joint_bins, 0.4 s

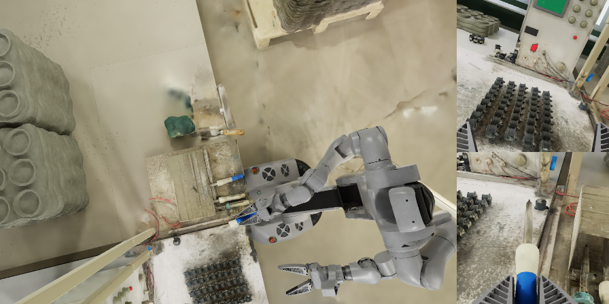R joints -88 -6 -26 -147 14 -70 -25, 483 -22 91, 82 21 -54, 25 -97 0, 23. L joints 141 -18 -8 -168 -16 30 -12, 364 253 184, 95 -1 -33, 10 -94 32, 119. Camera 523 -195 1444, -4 -11 -99, -97 23 2

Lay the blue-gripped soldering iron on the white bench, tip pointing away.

147 145 117 162 124 137 120 0 128 128 128 128 128 128 128 252
